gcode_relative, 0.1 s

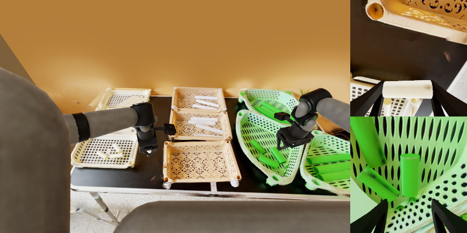R 470 -392 86, -1 0 -100, 21 -98 0, 52. L 456 165 92, 0 0 -100, -97 -26 0, 54. Base. Camera 64 60 677, 70 0 -72, 0 -100 0

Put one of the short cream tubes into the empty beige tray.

T1 G91 G1 X0.0 Y0.0 Z0.0 A0.0 B0.0 C0.0 S52.3
T2 G91 G1 X-5.1 Y-13.4 Z1.7 A-0.2 B-0.2 C-2.4 S47.0
